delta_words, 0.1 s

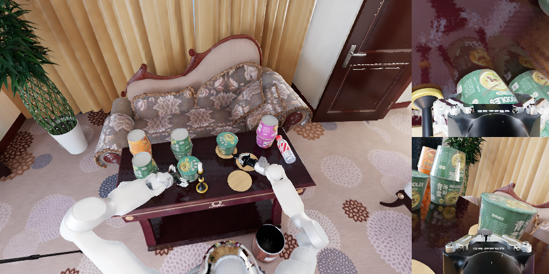R 133 1061 851, -76 20 62, 57 -25 78, 0. L -160 1059 712, 35 67 65, -64 -34 69, 102. Camera 1111, -2 72 69, 100 3 0

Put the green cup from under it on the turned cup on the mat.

R left 26 down 2 near 8 ccw 1 L right 31 away 29 tipaway 1 cw 8 tipright 1 open 1
